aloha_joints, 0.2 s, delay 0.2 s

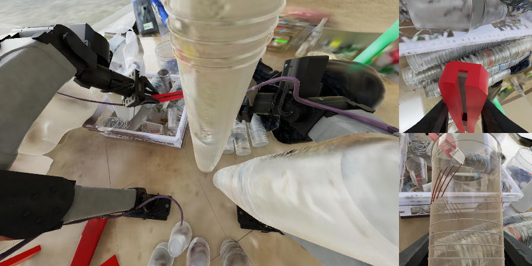R joints 6 76 58 -19 -50 -48, 334 -63 270, 42 82 -38, 90 -33 28, 56. L joints 10 91 90 -70 35 -88, 351 192 264, 37 -52 -77, 92 13 36, 27. Camera 56 -3 557, 47 7 -88, 7 -100 -4
[0.172, 1.582, 1.576, -1.222, 0.611, -1.533, 0.30, 0.107, 1.324, 1.012, -0.338, -0.881, -0.840, 0.63]

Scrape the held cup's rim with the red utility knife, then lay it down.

[0.086, 1.628, 1.641, -1.338, 0.559, -1.639, 0.18, 0.107, 1.324, 1.012, -0.338, -0.881, -0.840, 0.61]
